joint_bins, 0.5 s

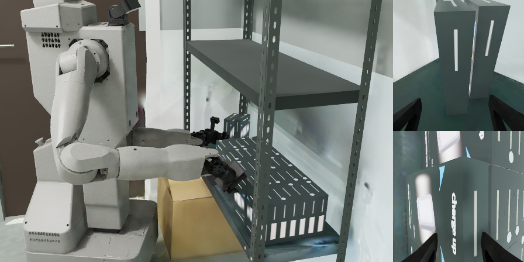R joints -19 -58 36 99 18 9 38, 601 -254 155, 49 56 -67, 68 24 69, 44. L joints -10 -7 10 -99 3 5 -49, 491 432 90, 49 85 -19, 87 -50 -1, 70. Camera 599 -1686 889, -11 93 -34, 99 11 0

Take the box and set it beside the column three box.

165 109 118 141 145 139 55 125 88 141 105 99 126 122 145 205
